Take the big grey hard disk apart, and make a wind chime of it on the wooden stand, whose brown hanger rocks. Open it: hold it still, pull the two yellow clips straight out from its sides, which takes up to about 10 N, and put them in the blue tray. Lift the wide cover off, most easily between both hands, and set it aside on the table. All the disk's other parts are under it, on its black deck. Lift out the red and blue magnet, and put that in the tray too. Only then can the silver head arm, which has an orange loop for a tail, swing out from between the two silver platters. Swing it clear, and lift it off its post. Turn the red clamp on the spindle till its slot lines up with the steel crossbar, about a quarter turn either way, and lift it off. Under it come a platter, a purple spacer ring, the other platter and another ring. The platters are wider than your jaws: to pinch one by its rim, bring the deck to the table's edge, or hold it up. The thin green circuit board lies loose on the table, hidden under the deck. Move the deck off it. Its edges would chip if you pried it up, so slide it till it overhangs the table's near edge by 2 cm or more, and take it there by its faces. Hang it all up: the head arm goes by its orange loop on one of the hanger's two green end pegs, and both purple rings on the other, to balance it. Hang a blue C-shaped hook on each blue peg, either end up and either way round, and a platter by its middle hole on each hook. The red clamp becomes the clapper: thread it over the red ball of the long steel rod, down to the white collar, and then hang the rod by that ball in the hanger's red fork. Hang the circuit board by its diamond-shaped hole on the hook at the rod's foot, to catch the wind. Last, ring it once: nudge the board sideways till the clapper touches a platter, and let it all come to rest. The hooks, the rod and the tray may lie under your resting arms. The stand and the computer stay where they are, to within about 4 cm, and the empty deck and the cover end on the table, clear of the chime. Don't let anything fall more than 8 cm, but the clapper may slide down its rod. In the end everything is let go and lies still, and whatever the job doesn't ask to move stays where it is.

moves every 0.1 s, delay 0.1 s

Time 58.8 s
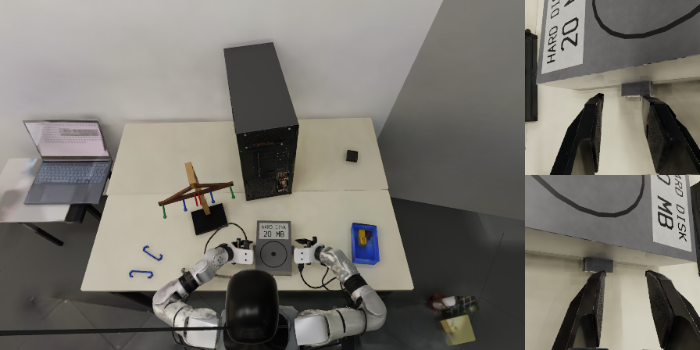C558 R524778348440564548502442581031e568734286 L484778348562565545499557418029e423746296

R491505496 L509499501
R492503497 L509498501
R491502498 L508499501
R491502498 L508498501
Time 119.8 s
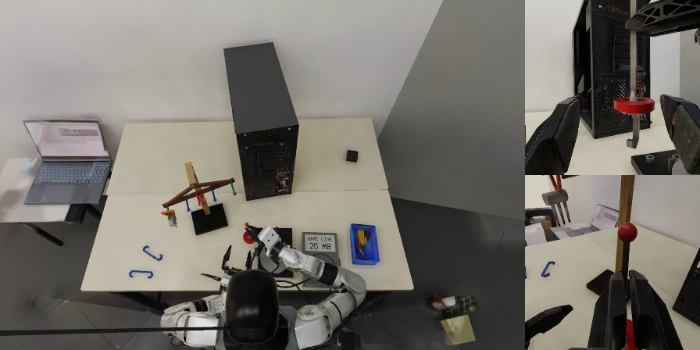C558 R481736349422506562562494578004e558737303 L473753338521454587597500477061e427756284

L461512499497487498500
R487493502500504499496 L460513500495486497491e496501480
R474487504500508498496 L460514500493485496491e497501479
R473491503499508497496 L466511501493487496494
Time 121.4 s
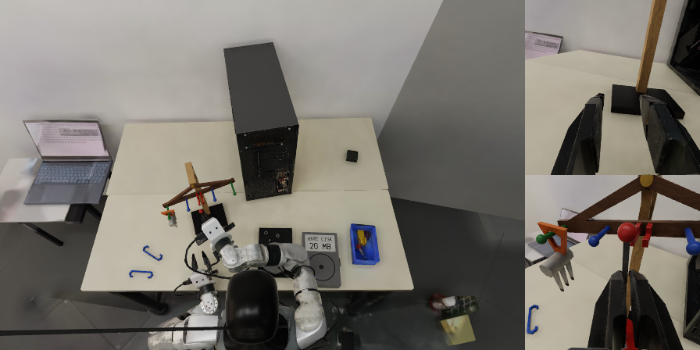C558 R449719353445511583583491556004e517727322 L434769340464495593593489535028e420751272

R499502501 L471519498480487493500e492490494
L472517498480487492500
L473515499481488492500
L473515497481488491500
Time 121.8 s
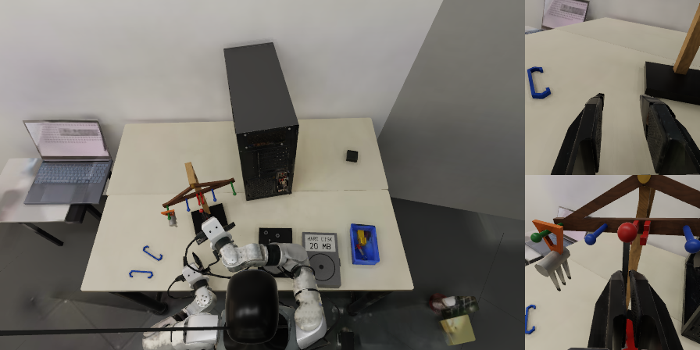C558 R449720353446511583583490555004e517727322 L424774340451519585585491551028e418748272

L473515497481488491500
L473514497482488490500
L473512496482487490500
L472510495483487489500
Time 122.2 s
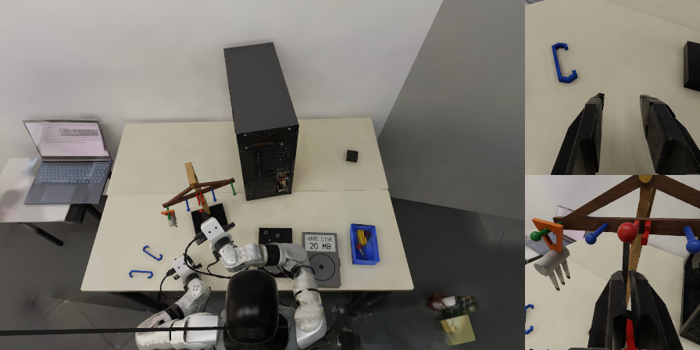C558 R449719353446511584583489555004e517727322 L415778339443542571576495564028e414742274

L472509495484486489500e494486504
L472506495486486489500e495487503
L473503496488487490500
L476500497491489493500
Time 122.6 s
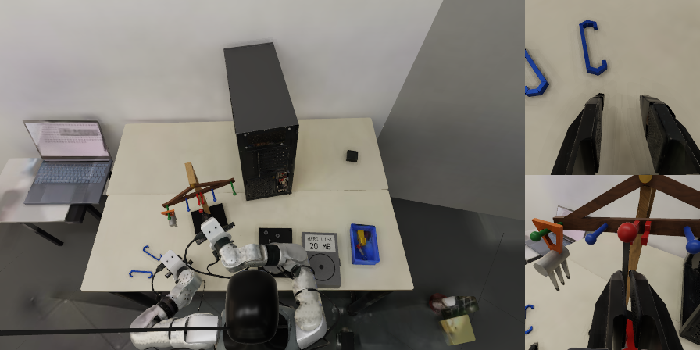C558 R449719353446511584583489555004e517727322 L407781338440561552565499576028e412738276

L480499497493491494500
L482498497495492496500
L484497497497493497500e500500498
L486497498498494498500e501504496
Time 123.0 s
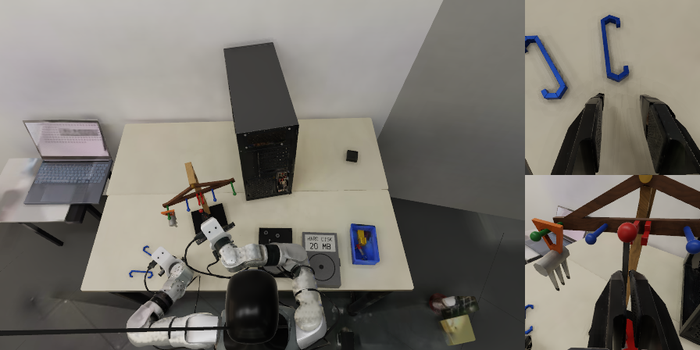C558 R449719353446511584583489555004e517727322 L402781337441568543559501581028e411735277

L486496498498494498500
L485495498497494498500
L486497497497494498500
L488496498499495499500e502506498
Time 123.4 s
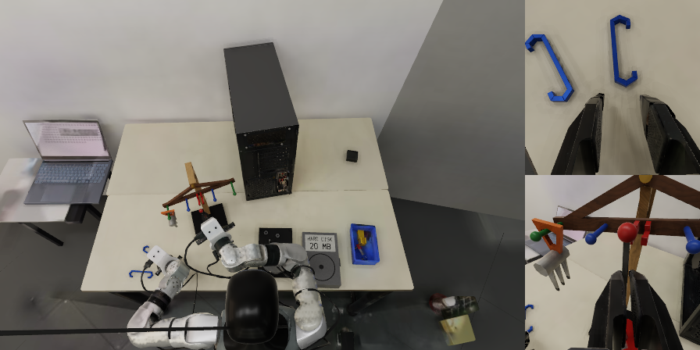C558 R449719353446511584583489555004e517727322 L400781337441571538555501583028e412736277

L491496499500497500500e502507497
L492495500
L491494500500499503500
L493496499500498503500
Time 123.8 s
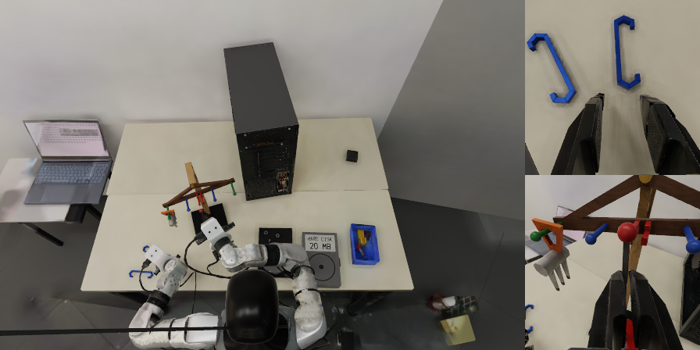C558 R449719353446511584583489555004e517727322 L399781337442573537554500584028e412738276

L493496498
L495497499
L497498500
L498499500
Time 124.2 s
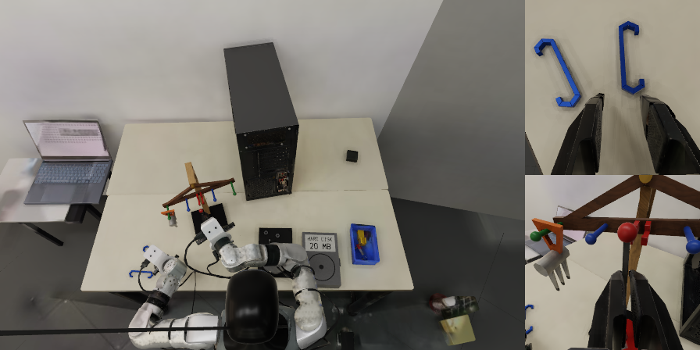C558 R449719353446511584583489555004e517727322 L398780336440572536552501585028e412737276

hold
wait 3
R500501505 L493503507501499500500
R500503511500501502496 L486507514502497500500
R499503514 L485511514
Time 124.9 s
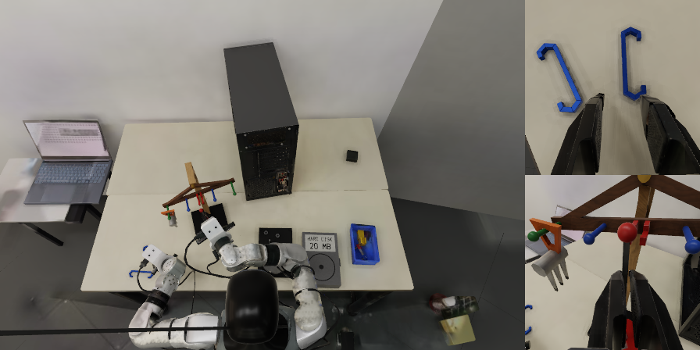C558 R449720355446511584583489555004e517727322 L395780339439570536550500586028e413739277

R498502515 L487515508e508516507
R499501509 L489515505e508516505
R499500504 L489512506
L487508507
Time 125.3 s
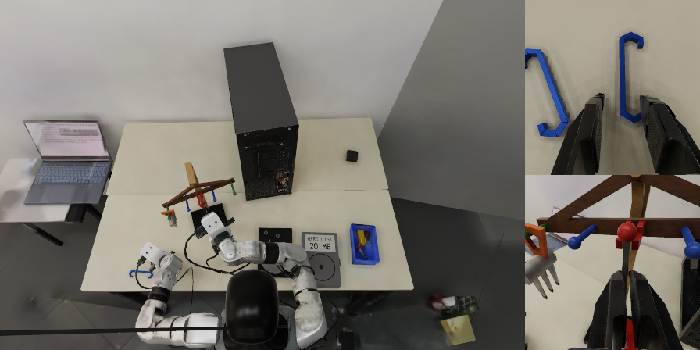C558 R449721358447510584584490553004e516727322 L391785341439571535549500587028e415743280

L490511507
L495510504
L500506502e504507503
L502503501499501499472e504506501
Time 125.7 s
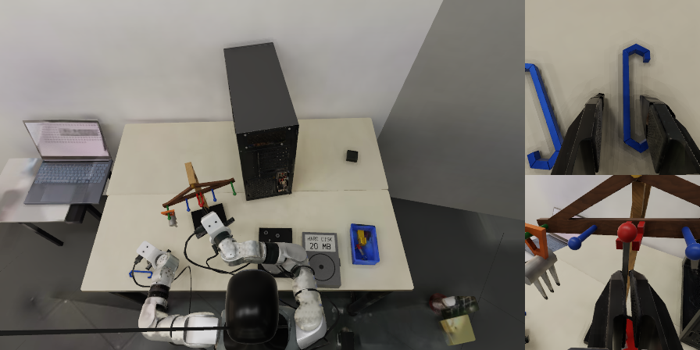C558 R449720358447510584584490554004e516727322 L388787343438570535549500587028e416744282

L502501502500500499472
L502501500499500499486
L503502501
L503502501
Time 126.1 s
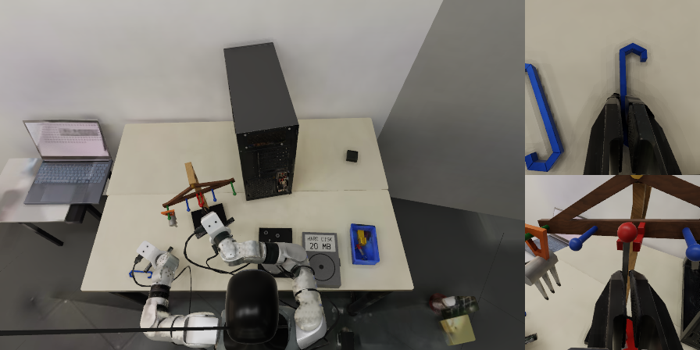C558 R449720358447510584584490554004e516727322 L388788343438571535549500587004e417745282

L503502501
L502495500
L502489500
L502485501
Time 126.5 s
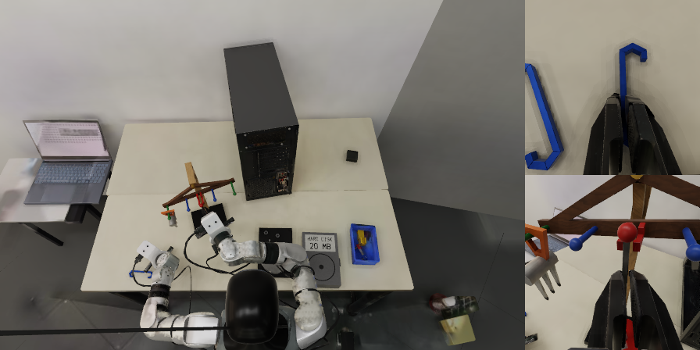C558 R449720358447510584584490554004e516727322 L388787343439571534550501587004e416745282

L500488501
L499490500
L499490500e502504498
L499489500e503505498
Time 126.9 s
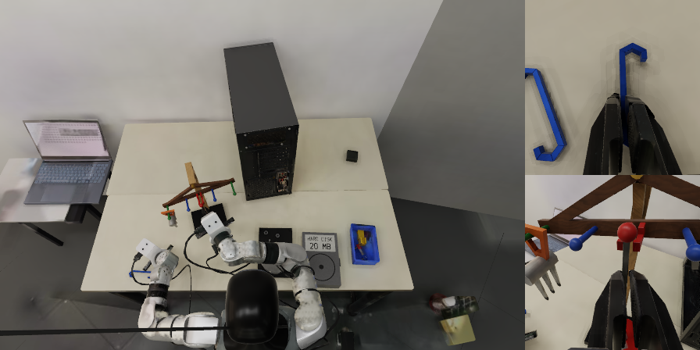C558 R449720358447510584584490554004e516727322 L389783343440572534550500587004e416744282

L497488500
L496487499
L498490499
L498493500
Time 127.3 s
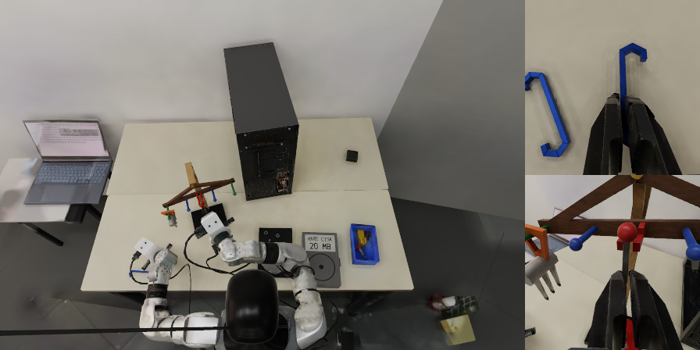C558 R449720358447510584584490554004e516727322 L388780343439571534550501587004e416745282

L499496500e502503499
L499497500e502504499
L498496500
L497496500
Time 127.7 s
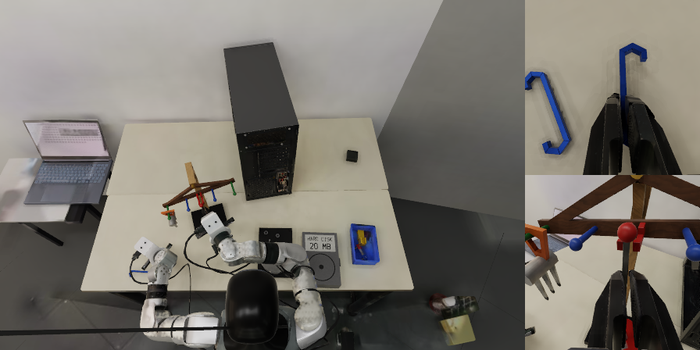C558 R449720358447510584584490554004e516727322 L389780343440572534550500587004e416745282

L498497501
L499498501
L499498500
hold
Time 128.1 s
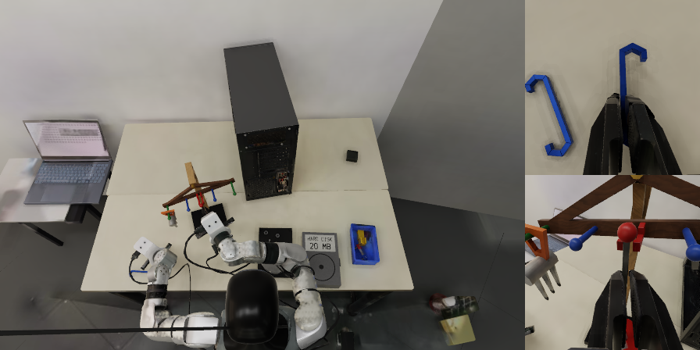C558 R449720358447510584584490554004e516727322 L388779343439571535550500587004e416745282

hold
hold
hold
R499500503
R498500506
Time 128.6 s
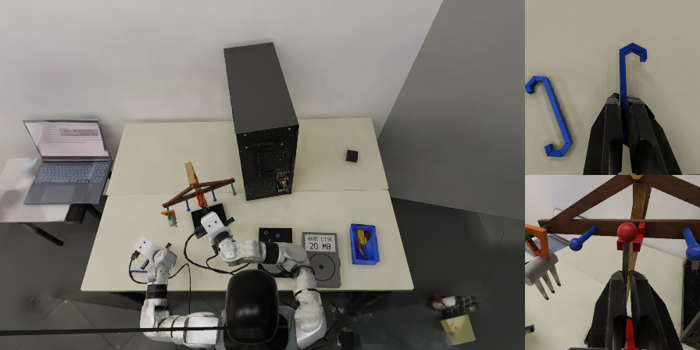C558 R448720358447510584584490554004e516727322 L388779344439571535550500587004e416745282

R498500509
R498501507
R498501506501500499496
R498501507
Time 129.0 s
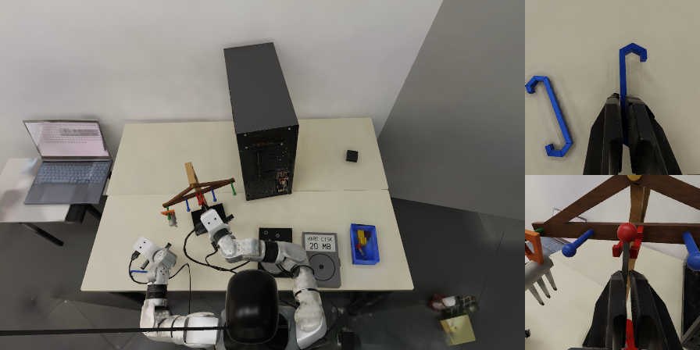C558 R448720361447510584584490554004e516727322 L388779343439571535549500587004e416745282

R497500508
R498500507
R499503504499500502496
R499507503498500504496
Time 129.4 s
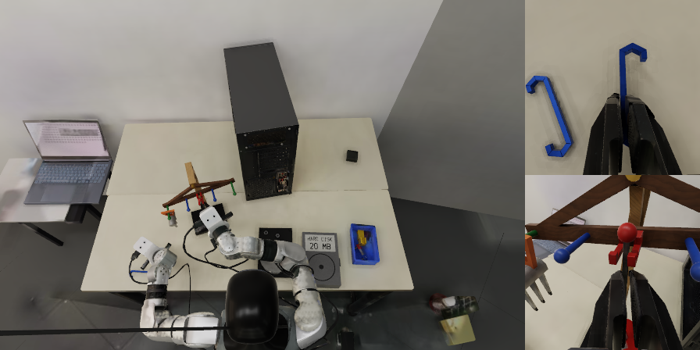C558 R447720363447509584584489554004e516726322 L388779343439571535549500587004e416745282

R499507502498500504496
R500505502
R500503501
R500503500
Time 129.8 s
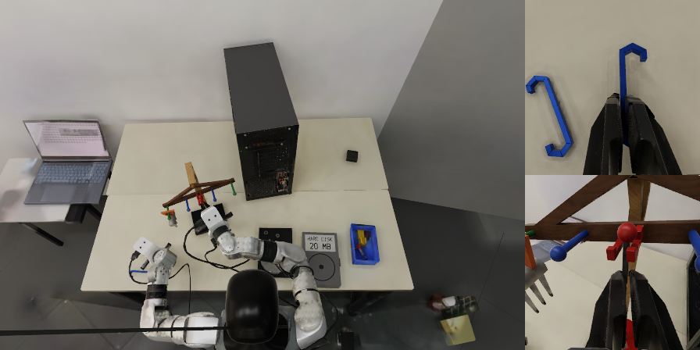C558 R447721363446508584584493554004e516728322 L388779343439571535549500587004e416745282

R500503500
R500503500
hold
hold
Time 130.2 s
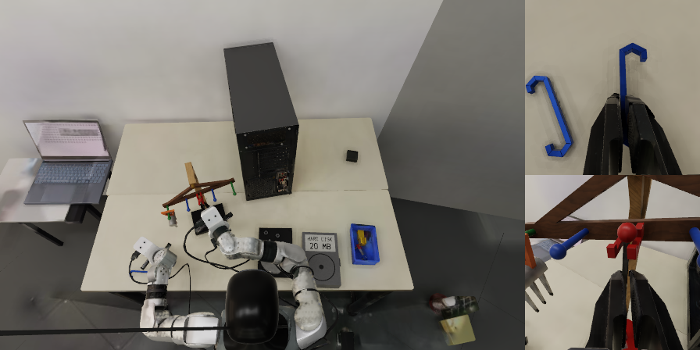C558 R447722363446509584584493554004e516728321 L388779343439571535549500587004e416745282

hold
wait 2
R500500500500500501520
R500500500500500500520
R500500500500500500514
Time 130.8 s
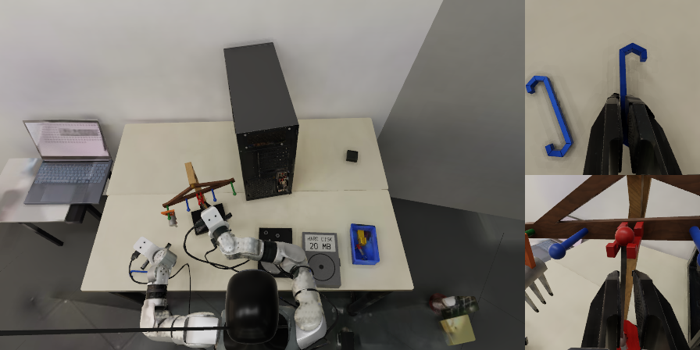C558 R447722364447508584584494554022e516728321 L388779343439571535549500587004e416745282

hold
hold
hold
hold
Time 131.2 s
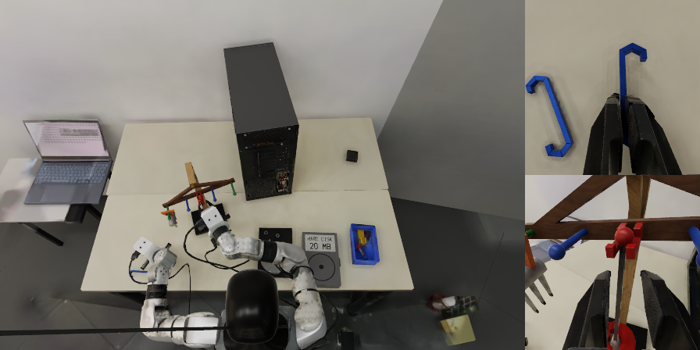C558 R447722364447508584584494554023e516729321 L388779343439571535549500587004e416745280

R508500488 L507493490507502504497
R515500476 L514485479513503508496
R513500477 L513482485513503508496
R520498482 L515475493516503508496
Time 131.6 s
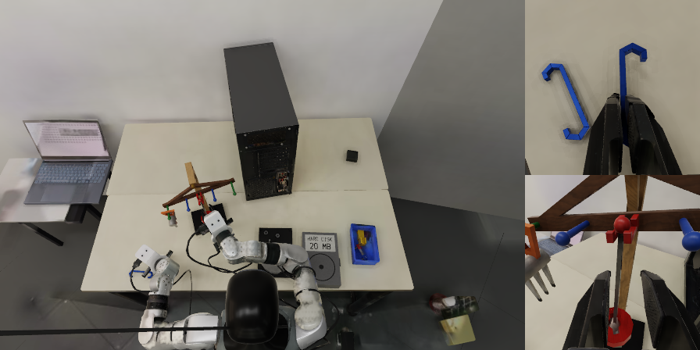C558 R450722358446508584584493554023e520730321 L391778336436565541551497586004e417746272

R530498486 L516475490516503508496
R529498488 L515480488514503507496
R529498490 L514478493514503508496
R534499495499500500500 L514479494513503508496
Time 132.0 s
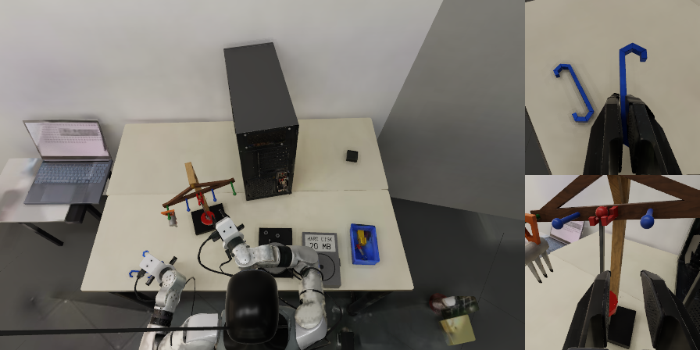C558 R460722354446508584584493554023e528732321 L396771333432552552555488583004e419748263

R540500497 L516480492513503509496
R526499495 L513486495509503506496
R526500495499499501540 L513485496509503506496
R531502496499499501540 L515484496510503507496
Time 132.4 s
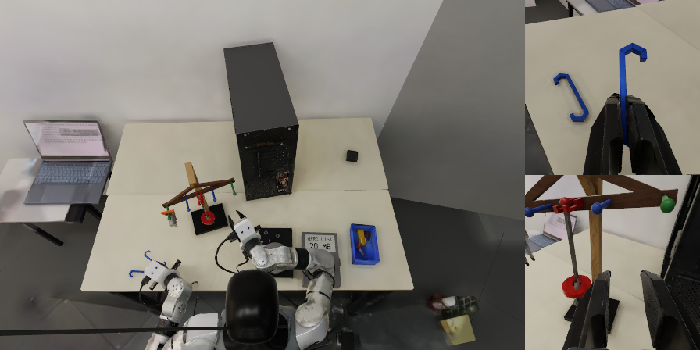C558 R471722354448509585585493552031e538733319 L400766331430541559558483580004e421749258

R540503497500500500540 L519483494512503508496
R526501495500498501524 L515487496509502506496
R525500495500498501511 L515486498508503506496
R530502496 L517485499509503507496
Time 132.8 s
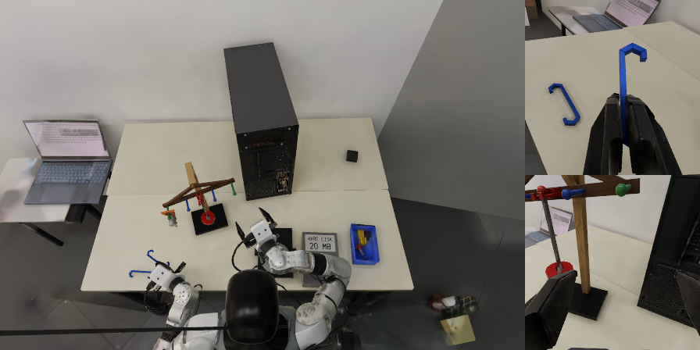C558 R484724353448509585584492553081e551734311 L405760329429526566562478575004e424751255

R539504497e535503466 L521483498511503508496
R525501496e522503475 L516488499508503506496
R526499496 L517487501507503506496
R532501497 L520485502508504506496
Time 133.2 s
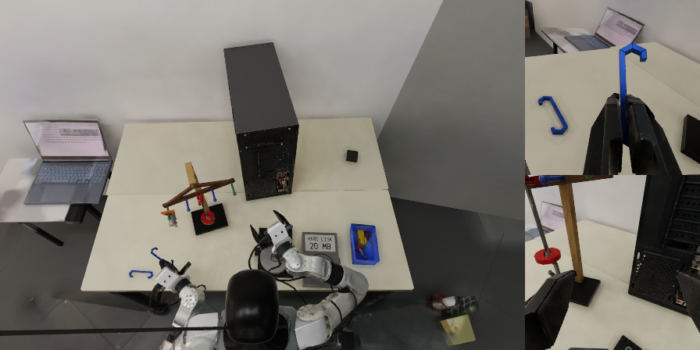C558 R494726352447511584584494553081e560734302 L409755329429514569565475572004e427752254

R540503498 L523482503510504507496
R526496498503500502500 L518487502508503505496
R526495498504500502500 L519486503508503506496
R531499498503499501500 L522484505509503507496
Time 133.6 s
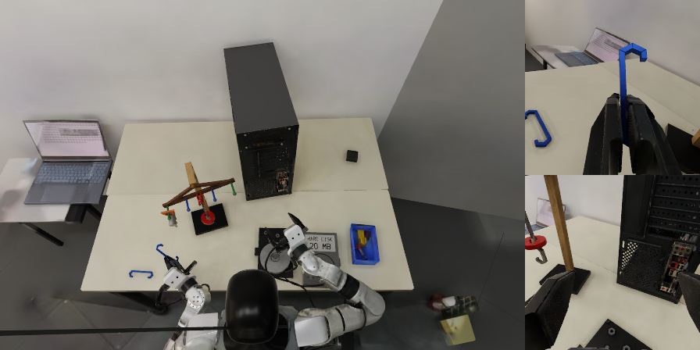C558 R507729351448511585585495553081e568732287 L416749331431500573570473566004e429755256

R540503498 L525481507510504508496
R528495500505500500500 L519488505507503505496
R528494500505500500500 L519490506506503506496
R533499499504500500500 L522487508507504507496
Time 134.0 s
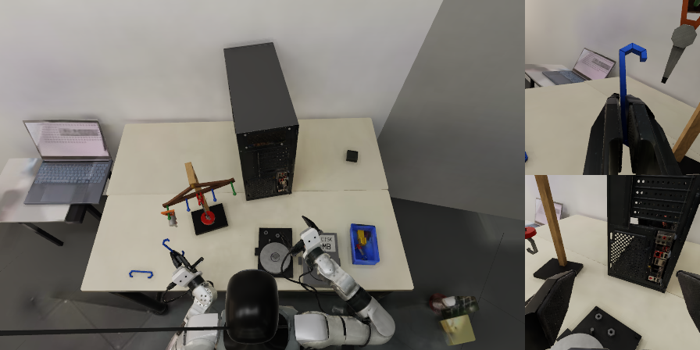C558 R518731349447510584584495554081e570731275 L422742333434486574574472561004e430758260

R542506498 L526483510509504508496
R530500499503501499500 L520490507506503506496
R529502499 L521490508505504506496
R533506498 L524488511506504507496
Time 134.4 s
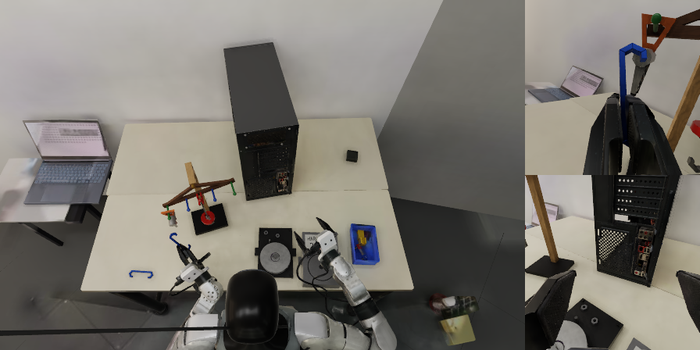C558 R529733349448509585585495553081e570732267 L428736336439472574579473555004e432760265

R541511497 L528483513508505508496
R530507498 L521490509505504506496
R530507498 L522491509505504507496
R534509497500499500500 L526488512507505508496
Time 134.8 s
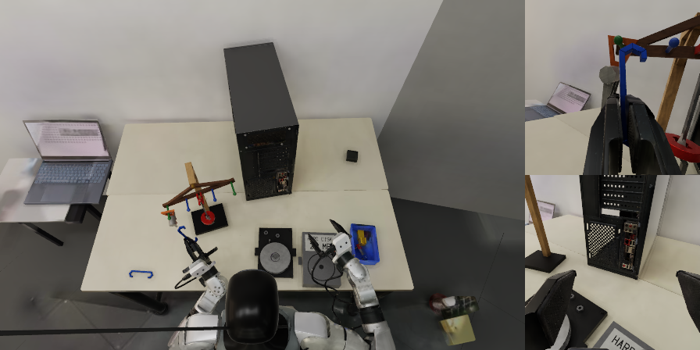C558 R540736348448508585585495552081e569734264 L435731340444461573583475550004e433762271

R542512496 L531484515508506509496
R531509496 L523490510505505506496
R530509496 L523490510505505506496
R532509496 L525489511506506507496
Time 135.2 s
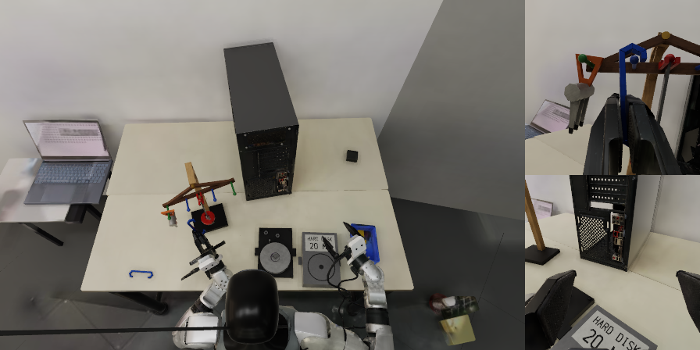C558 R552740347447508585585495553081e568735263 L442725344452449571587479544004e435762279

R536510497 L528487511507506508496
R530511497 L525491509505505507496
R518508497 L523492507505505506496
R508505497 L521493505504506505496
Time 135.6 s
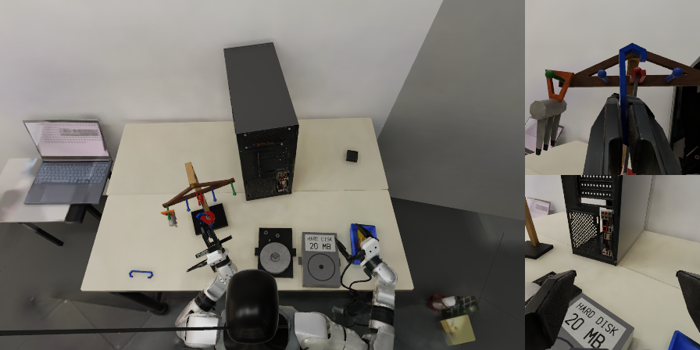C558 R562742346448507585585495552081e568737265 L450721348460439569591484538004e436762284

R502503498 L519494504504506505496
R501502498 L517495503503505504496e508502505
R501502498 L515496503503504503496e508502504
R501501498 L513496502503504502496
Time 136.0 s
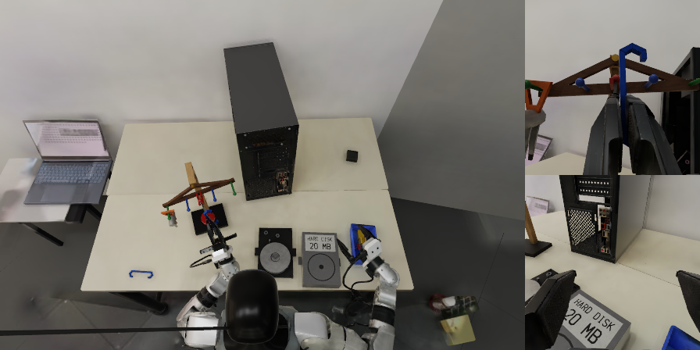C558 R563743346448507585585495552081e568737265 L454719349466435568593487534004e437762287

L513495502503503503496
L513495502503504502496
L513496502502504502496
L510498501501503501496
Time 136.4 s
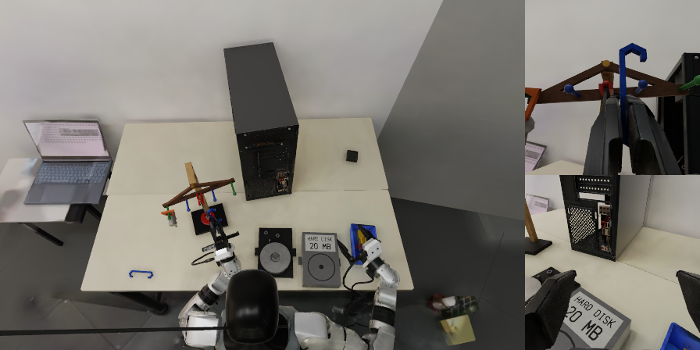C558 R563743346448508585585495553081e568736265 L456717350470432566594489532004e438762288

L508499500
L507500500
L507500500
L507499500
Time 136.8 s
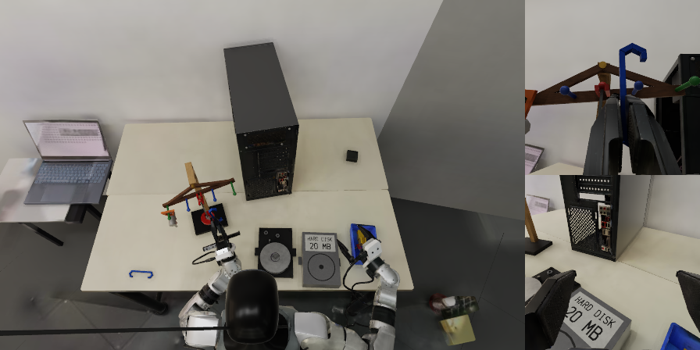C558 R563743346448508585585495553081e568736265 L457717350470431566594489531004e439762289

L505499500
L503500500
hold
hold
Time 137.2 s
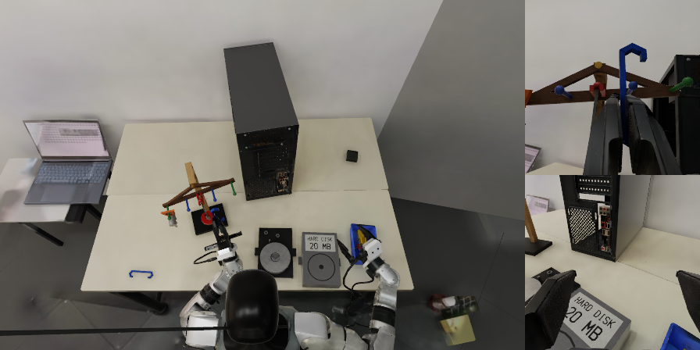C558 R563743346448508585585495553081e568736265 L458717350471431567595489530004e439762289

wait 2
L497500508502499501496
L494501516504497502496
L491502522503497502496
L489503523
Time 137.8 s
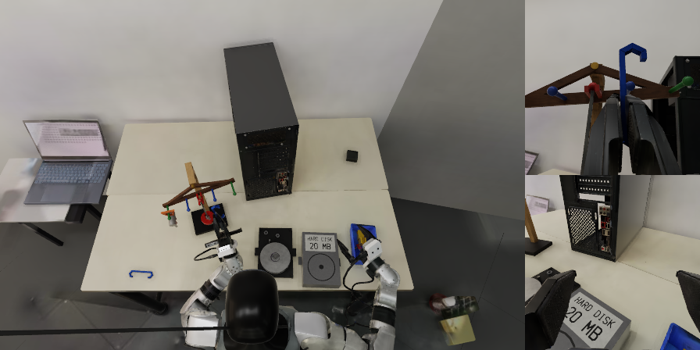C558 R563743346448508585585495553081e568736265 L458717353472428564595491530004e440761292

L489502523
L489502522
L491502516
L495502513
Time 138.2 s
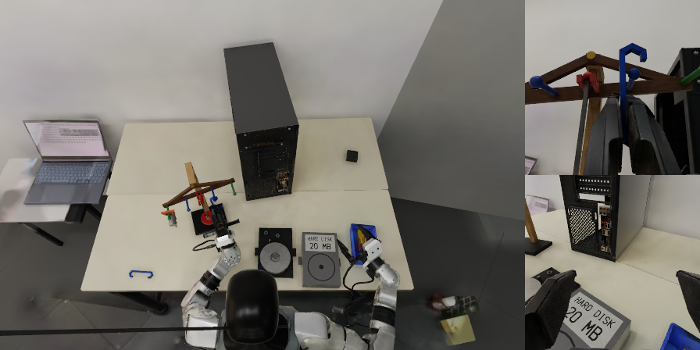C558 R563743346448508585585495553081e568736265 L456717361472428563595492532004e441758297

L498502511
L499501509
L498504505
L498506502
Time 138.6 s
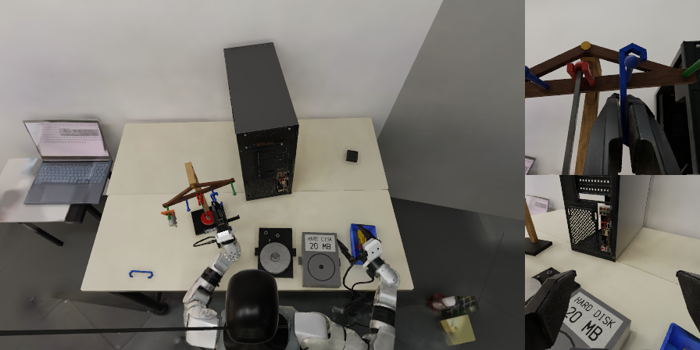C558 R563743346448508585585495553081e568736265 L456718364472428564594492532004e442758299

L498506501
L498507500
L499507500
L499507500
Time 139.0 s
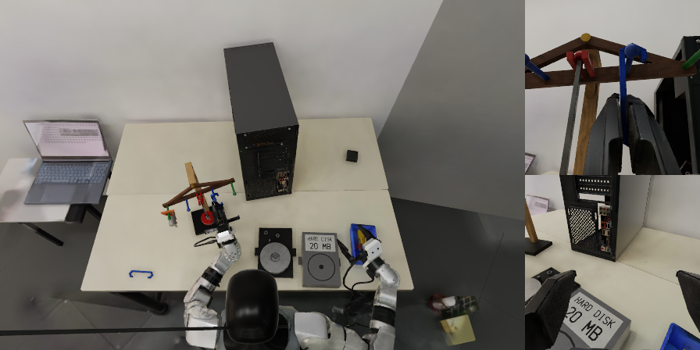C558 R563743346448508585585495553081e568736265 L456720364472428564595491531004e442758299

L499505500
L498503500
L499502500
L499502501
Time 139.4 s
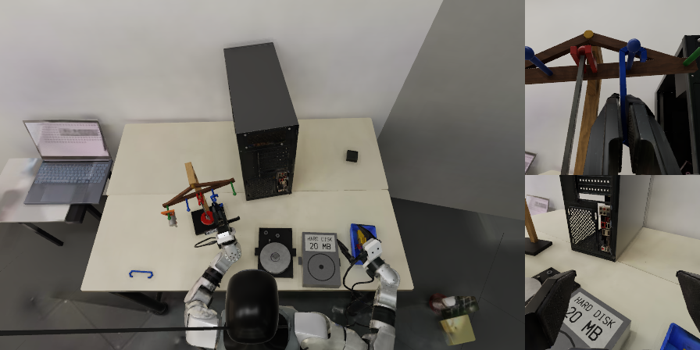C558 R563743346448508585585495553081e568736265 L456721364471428563594490532004e442758299

hold
hold
hold
hold
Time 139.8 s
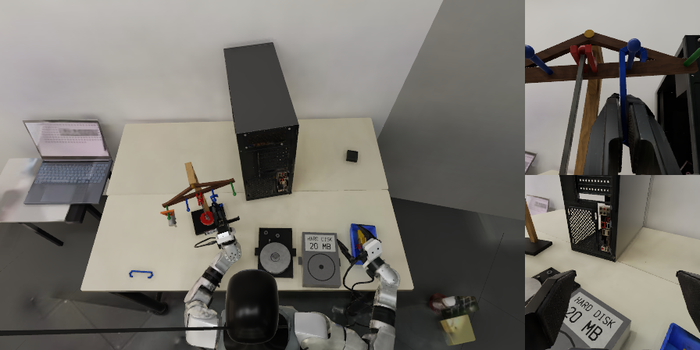C558 R563743346448508585585495553081e568736265 L456721364471428563594490532004e442758299

hold
L500501500499500500520
L500501500499500500520
L499499499500500499515
L499497499
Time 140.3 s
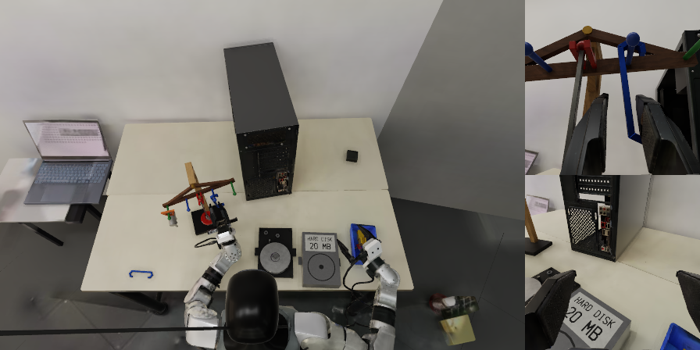C558 R563743346448508585585495553081e568736265 L456722365472429564594491532023e442758299

L499498499
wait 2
L505503487
L511508475
L512508471499498499500
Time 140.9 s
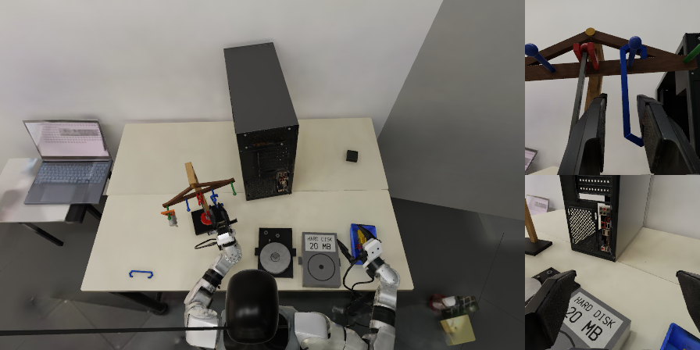C558 R563743346448508585585495553081e568736265 L456724361470430564594489532024e443759297

L509504475499496497500
L494503483495492492500
L482506489491490489500
L473511491488489487500
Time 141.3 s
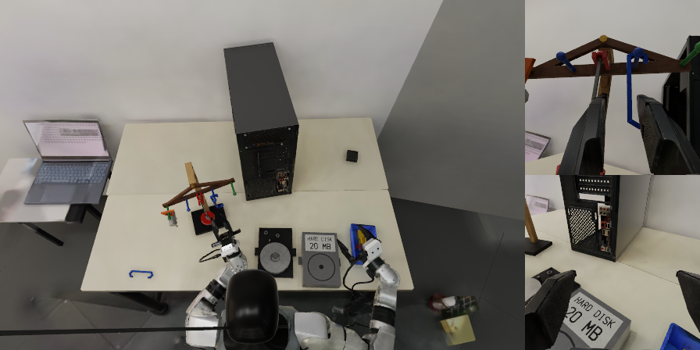C558 R563743346448508585585495553081e568736265 L455725354459436565590483540024e444763290

L469516491486489486500
L468520488485489486500
L468521487485490487500
L469523486485491487500
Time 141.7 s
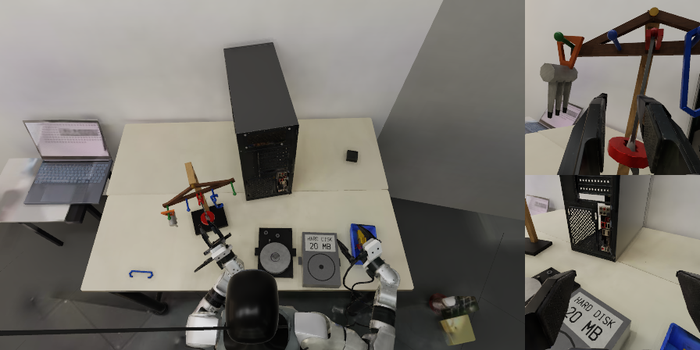C558 R563743346448508585585495553081e568736265 L445731351442454568581477554024e445765284

L469524486485491487500e507505478
L469525485484491486500e509504479
L469525485484491487500
L481516490490494492500
